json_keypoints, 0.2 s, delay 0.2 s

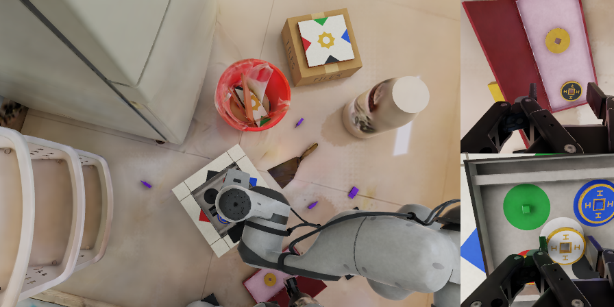R 322 15 108, -1 0 -100, -5 100 0, 44. L -16 -11 149, 0 0 -100, 98 -20 0, 56. Camera 373 42 1100, 8 -11 -99, -49 -87 5
{"right": {"points": [322.7, 15.6, 227.9, 323.1, -16.6, 108.0, 319.9, 47.3, 107.9]}, "left": {"points": [-15.5, -10.9, 269.5, 21.2, -18.5, 149.3, -53.2, -3.4, 149.6]}}

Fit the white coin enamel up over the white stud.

{"right": {"points": [322.5, 15.7, 220.1, 322.1, 3.6, 100.1, 320.9, 27.5, 100.1]}, "left": {"points": [-15.2, -10.9, 269.7, 21.4, -18.4, 149.6, -52.6, -3.4, 149.9]}}
